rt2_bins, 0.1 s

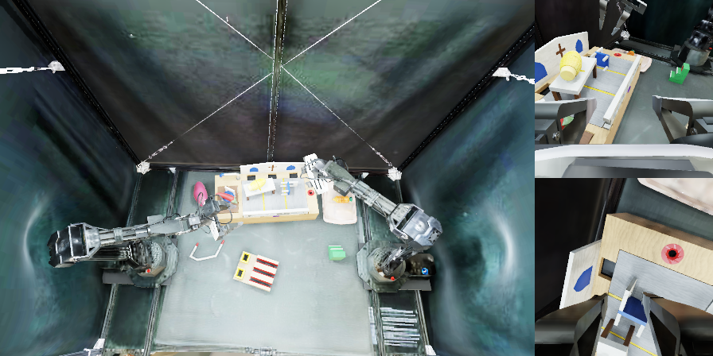R 313 -143 183, 29 17 -94, -88 -34 -34, 31. L 144 122 194, 34 -87 -35, -91 -39 11, 65. Camera -198 29 1249, 43 -2 -90, 2 -100 3

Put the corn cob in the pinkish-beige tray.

0 126 134 130 128 128 132 125 128 128 128 128 128 128 0
